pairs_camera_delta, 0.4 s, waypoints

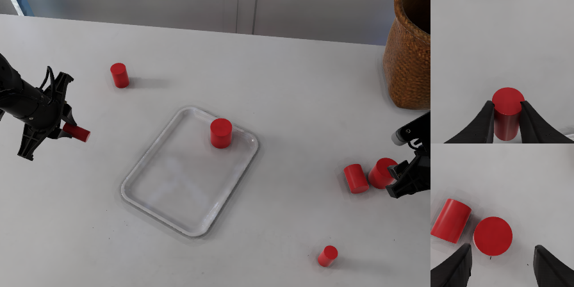R 343 35 715, -10 -1 99, 86 -50 9, 53. L -287 -31 781, 19 29 94, 38 -90 20, 23. Camera 730, 0 -53 -85

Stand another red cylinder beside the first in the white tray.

R: position x=+3 y=+0 z=+11 rotation rx=-2.4 ry=-12.9 rz=-0.8 grip=+1 | L: position x=+56 y=-11 z=-20 rotation rx=+17.7 ry=+0.8 rz=+24.2 grip=-11
